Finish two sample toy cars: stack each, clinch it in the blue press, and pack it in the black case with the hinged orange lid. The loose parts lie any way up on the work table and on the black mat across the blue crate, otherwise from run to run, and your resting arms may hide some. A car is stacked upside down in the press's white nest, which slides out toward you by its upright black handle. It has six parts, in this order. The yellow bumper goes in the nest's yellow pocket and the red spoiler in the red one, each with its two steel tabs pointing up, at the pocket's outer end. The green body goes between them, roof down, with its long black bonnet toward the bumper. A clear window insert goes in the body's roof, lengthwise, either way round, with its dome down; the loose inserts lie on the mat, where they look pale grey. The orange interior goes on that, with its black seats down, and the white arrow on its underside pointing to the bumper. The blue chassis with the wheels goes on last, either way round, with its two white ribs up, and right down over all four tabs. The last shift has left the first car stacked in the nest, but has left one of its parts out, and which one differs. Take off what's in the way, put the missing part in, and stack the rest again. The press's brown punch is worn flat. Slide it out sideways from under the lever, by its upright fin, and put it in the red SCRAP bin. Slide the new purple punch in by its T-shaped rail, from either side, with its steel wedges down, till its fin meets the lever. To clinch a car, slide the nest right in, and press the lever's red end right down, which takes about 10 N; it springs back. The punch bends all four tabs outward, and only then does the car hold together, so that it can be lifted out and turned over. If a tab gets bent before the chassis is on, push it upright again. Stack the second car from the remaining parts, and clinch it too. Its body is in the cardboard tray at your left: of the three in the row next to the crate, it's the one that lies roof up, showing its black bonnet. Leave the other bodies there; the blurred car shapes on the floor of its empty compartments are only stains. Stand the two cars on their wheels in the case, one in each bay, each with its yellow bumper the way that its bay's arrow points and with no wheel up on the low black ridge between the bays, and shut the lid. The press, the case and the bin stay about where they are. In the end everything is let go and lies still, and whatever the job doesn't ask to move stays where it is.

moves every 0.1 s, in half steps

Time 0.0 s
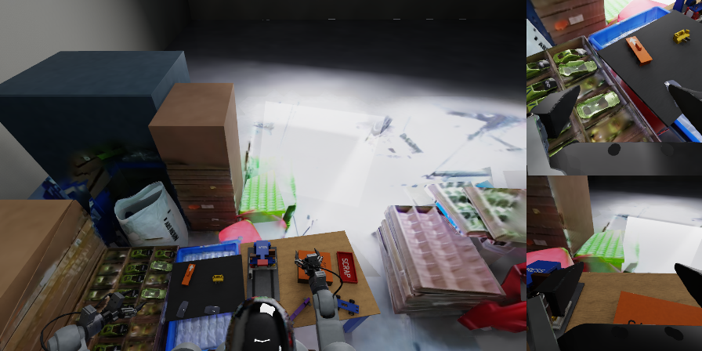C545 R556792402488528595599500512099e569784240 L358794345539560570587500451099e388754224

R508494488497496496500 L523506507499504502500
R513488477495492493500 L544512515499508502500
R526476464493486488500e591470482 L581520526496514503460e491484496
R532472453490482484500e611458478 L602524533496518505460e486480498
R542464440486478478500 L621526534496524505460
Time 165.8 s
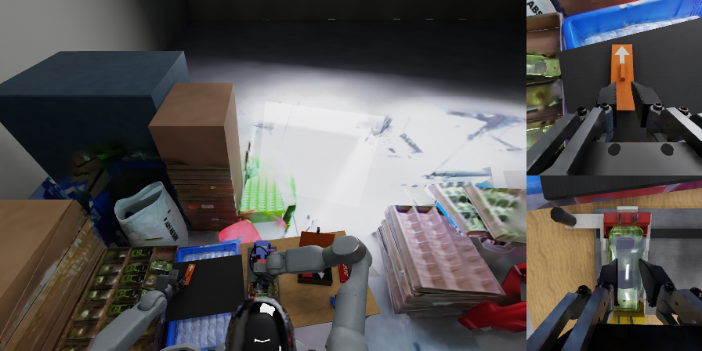C545 R496831365474597500499500600026e584702348 L396819376509574566599499487020e362718254

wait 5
R501514498498502504490 L503514512
R503530499 L505528527500504500500
R509536500e484504506 L499530530
R507530503e478494509 L499528530
R504520506 L504522524
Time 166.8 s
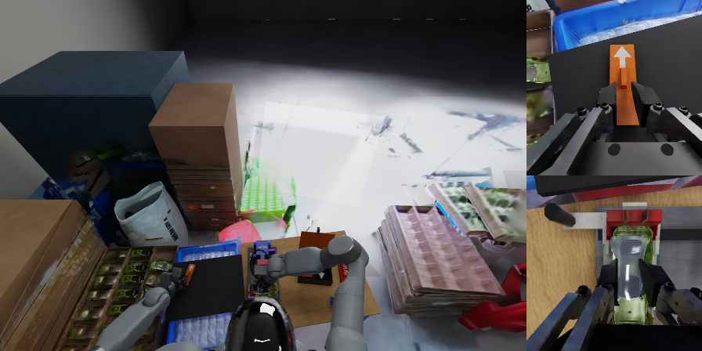C545 R496837364472596499499501600026e581703349 L397826381511575566599500485020e362725258

R505516507 L501516521
R503510504 L499512515
R502506501e487488505 L502512510
Re487486505 L501506507500500500480
R505500504 L501502503500500500480
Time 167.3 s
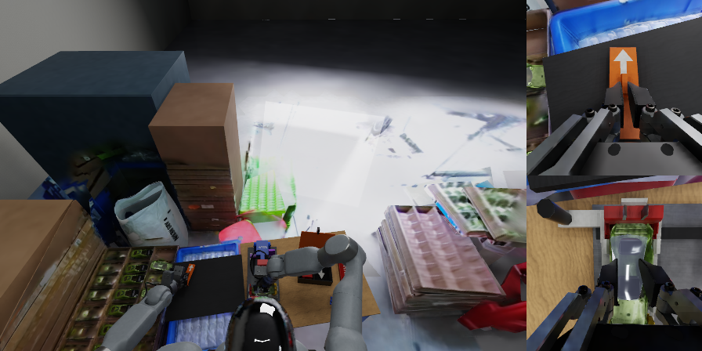C545 R496839364473596499500501600026e579702350 L397828384510574566599499485009e364732258

R505502504 L499500502500500500490
R503500504 L502500501500500500493
R501500503 L502500501500500500493
L502500501500500500493
R501500503
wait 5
R501500503501500503514
R502500501499500502506
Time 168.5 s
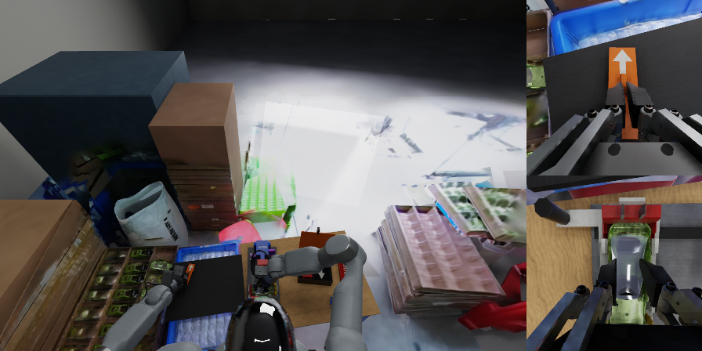C545 R496839365472596500500500600030e579702350 L397828384510574566599500485008e364732259

hold
hold
hold
hold
R504478500 L500484500
R511454501 L500468500
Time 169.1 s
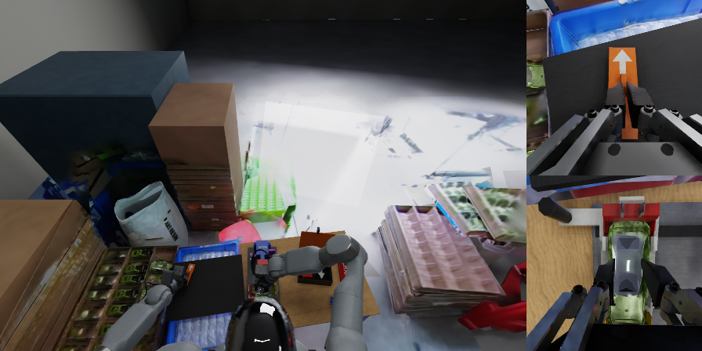C545 R497836365472596499500501600031e581699349 L397827384510575566599499485008e364730259

R534426499501502498500 L513442500500508500493
R550410493500504496500 L529430494500516500493
R583424485499508493531e550410464 L571432490503532499493
R606446478499508493531e557416456 L609446481503544499493
R626468474498510490521 L625464476501546498493
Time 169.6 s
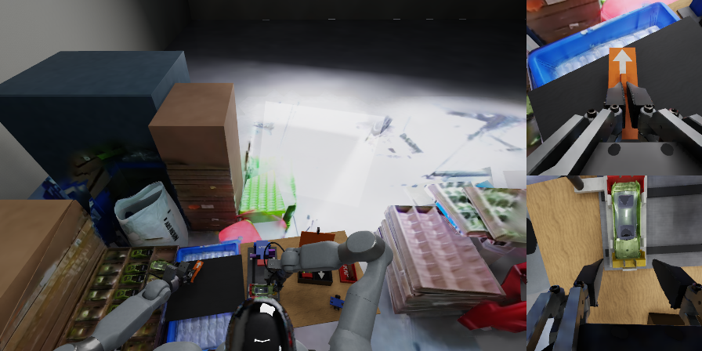C545 R517819363477597501506501600059e594682341 L413812381527574561592499461008e361716263

R624478473498510490505 L626474479501546498493
R624488473498510490500 L629482480502544496493
R626494474498510490500e550458447 L629486482502544496493
R626500474498510490500e543462448 L630492483502544496493
R628502475498510490500 L628496484504544497493
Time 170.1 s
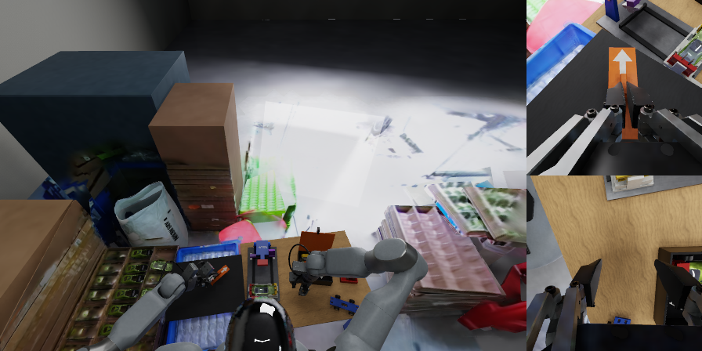C545 R550817358486599501515501599061e608672327 L447810375551574545567499426008e365735266

R627508472497512492500 L627504481503544495493
R624512473497512492500 L625508480502544496493
R623518475498512490500e532490458 L620516482501542498493
R625522480498512490500e527494462 L621518483502544496493
R625528480498512490500 L617528483501544498493
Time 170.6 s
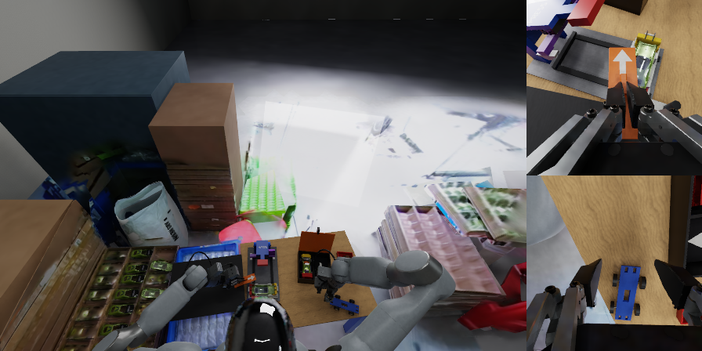C545 R582821352494600500525501597061e618670315 L480814369567572521531499405008e375752281

R623534480498512490500 L612532485501542498493
R599536483497510492500 L591534486501534498493
R581536488499510493500 L571538492501528498493
R555534491500506496500 L545536495500522500493
R540532490499504497500e517528493 L530532497500516500493
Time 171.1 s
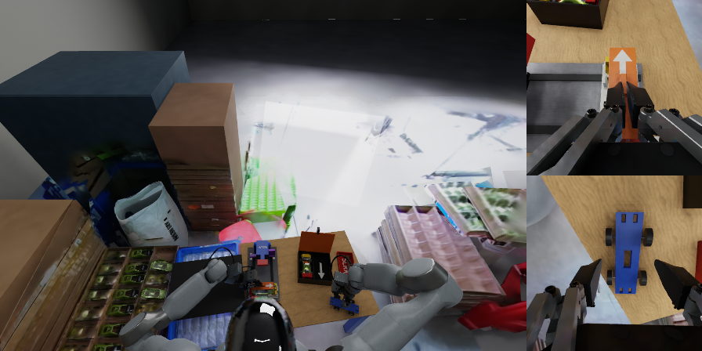C545 R603830348500600499532501595061e623674312 L501822365571570502503500400008e387762296

R519518498e512520493 L511520501500508500493
R506506501 L502508501
L496500503
hold
hold
R501520503 L494506504501496498493
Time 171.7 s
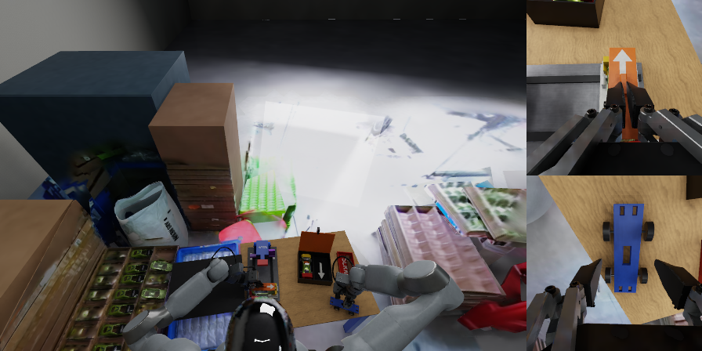C545 R605832348500600499533501594061e624677311 L502824365571570501501500400008e388762298

R501542503 L489514504502494496493
R502550501 L489518499
R501546503502500501500 L494516499
R501536503e502530510 L497508501
R500528500 L498504499
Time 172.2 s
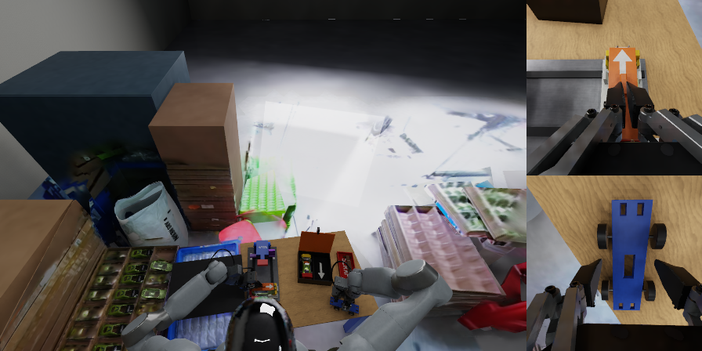C545 R605843348500600499533500594061e624685316 L501826366572569503504501400008e388763296

R498520504
R498516504
R498508504500500500468
R498504504500500500468
R498500504502500501478
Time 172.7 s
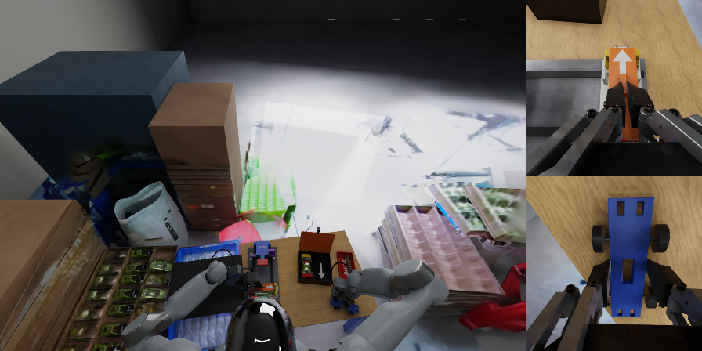C545 R605846348500600499533501594040e623687317 L501827365572569503503500400008e388763296

R499500502502500501490
R499500502502500501490
R499500502500498500490
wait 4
R500486500 L500504500499500497493
R500470500 L500506500
R497462501 L498510499
R496462498 L503510499
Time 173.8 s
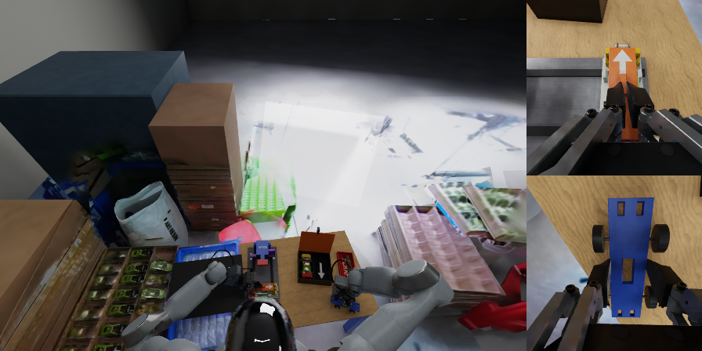C545 R605840349500600500532500595040e624684315 L500828366573569503504500400008e388763295

R497478496 L503512499
R498494499 L501514498
R500500496 L502514496
L502514496
L502514496
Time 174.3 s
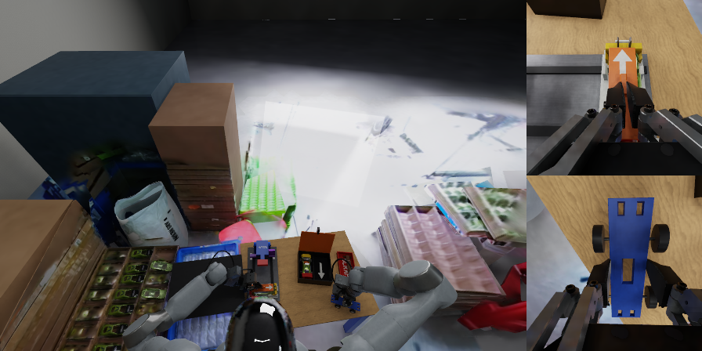C545 R605838349500600500532500595040e624682313 L500831366573568503504500400008e388764295

L501514498
L501510498
L502504496
L502504496
L502504496
L502504496
L502504496
L502504496
L501504498
L499504497
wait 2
L499502497498500499514
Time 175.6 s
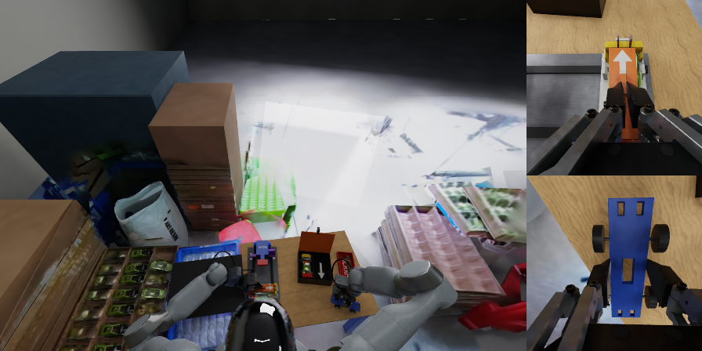C545 R605838349500600500532500595040e624682313 L501832366573568503504500400009e389765295

L499502497498500499511
L498502499500500500508
hold
L502496501
L502496501
L502496501
R483486507499504511490 L491484500
R465472517499506520490 L482472500
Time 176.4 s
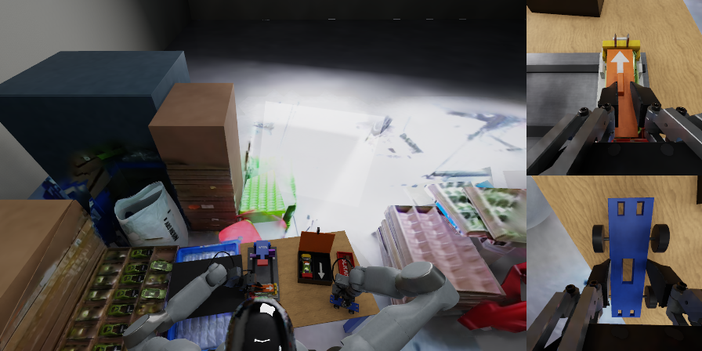C545 R602836348495600498534503594040e625682312 L500831365573568502503500400017e388764294

R444452537499510530490 L468458502
R425438546496512540490 L463448502
R419430558499514544490 L462442510490494489540
R416428559500516547490e520520472 L466438515480490477540
R411430559499514548490e519530480 L458448522478488476532
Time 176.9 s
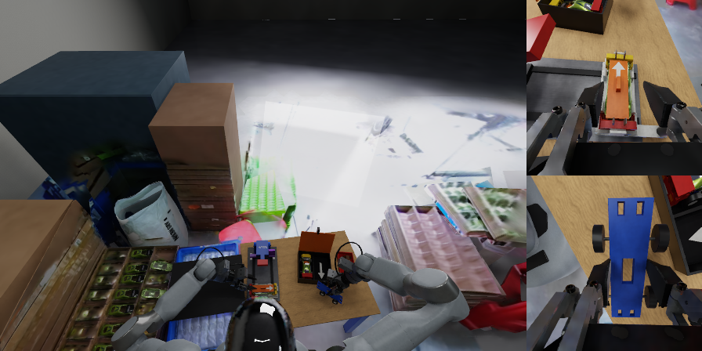C545 R581820358456590497540523589040e629683306 L492817366580560499507489401053e383759292

R411432559497514547490 L459454525478488476514
R412434558497516547490 L461454530479488474505
R410436557498516546490 L461454535479488474500e508510497
R410440554497514547490 L462456537478488476500e513514502
R405442554497512547490e496550522 L469454541477488473500
